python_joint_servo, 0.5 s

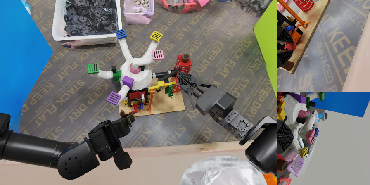R joints -5 -68 14 -134 -49 12 0, 484 -137 270, 75 66 -8, 65 -71 27, 0. L joints 88 134 52 -136 -51 42 -47, 416 38 58, 62 -33 -71, -12 85 -51, 13. Camera 146 3 873, 42 0 -91, 0 -100 0
right.servo_j([-0.082, -1.179, 0.242, -2.344, -0.855, 0.216, -0.004])
right.gripper.move(0.000)
left.servo_j([1.543, 2.342, 0.913, -2.379, -0.899, 0.729, -0.823])
left.gripper.move(0.013)

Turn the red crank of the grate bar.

left.servo_j([1.484, 2.429, 0.924, -2.371, -0.873, 0.705, -0.984])
left.gripper.move(0.000)
